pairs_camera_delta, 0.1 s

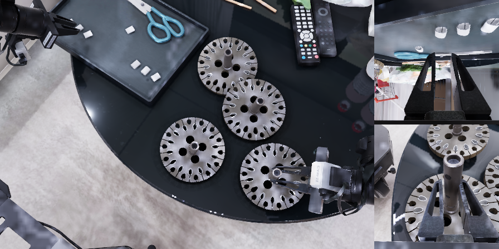R 172 95 708, -90 -9 43, 18 -97 19, 17. L -262 -221 857, 60 -7 80, -51 -80 31, 17. Camera 777, 0 -35 -93

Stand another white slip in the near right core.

R: position x=+0 y=+0 z=+0 rotation rx=-0.1 ry=+0.1 rz=+0.0 grip=-9 | L: position x=+2 y=+1 z=+3 rotation rx=+0.2 ry=-0.1 rz=+0.2 grip=+1
